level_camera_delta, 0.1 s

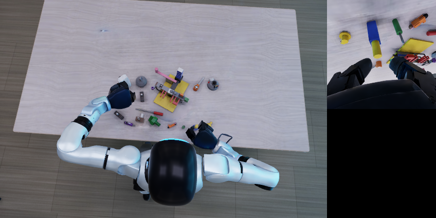R 153 883 120, -7 78 62, -98 -18 11, 28, tips -17 72 127, -16 107 125, -51 51 53. L -177 808 270, -15 68 72, 98 20 1, 26, tips 3 66 126, 3 99 132, 43 43 56. Camera 996, 0 97 23, 100 0 0

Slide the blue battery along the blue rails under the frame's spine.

R506512491510489484507t500500500i500500500 L500500500500500500506i500500500
